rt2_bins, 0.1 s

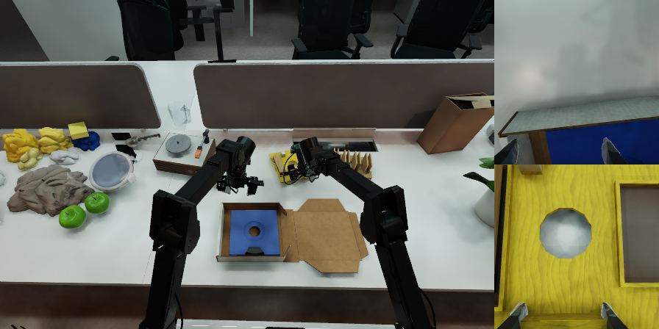R 579 -101 34, 51 14 -85, 26 -97 0, 50. L 436 129 98, 16 -2 -99, -11 -99 0, 54. Camera -66 76 819, 66 3 -75, 2 -100 -2

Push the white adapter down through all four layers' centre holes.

0 128 128 128 128 128 128 232 136 136 128 127 125 126 95
